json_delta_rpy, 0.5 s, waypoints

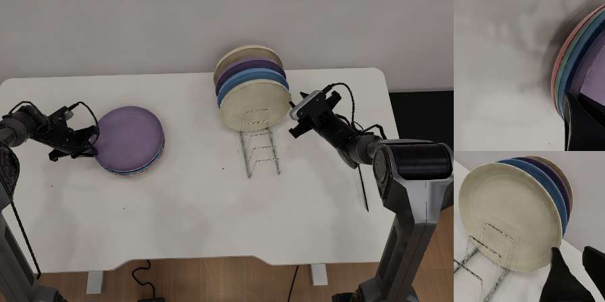R 489 -226 167, 81 38 -44, 54 -77 33, 29. L 417 321 62, 8 -34 -94, 35 -87 35, 3. Camera -9 -33 994, 41 -1 -91, -4 -100 -1

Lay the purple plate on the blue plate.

{"right": {"grip": 0.30}, "left": {"position": {"x": -1.5, "y": -1.1, "z": -3.3}, "rotation": {"roll": 0.2, "pitch": 0.1, "yaw": 0.3}, "grip": 0.00}}
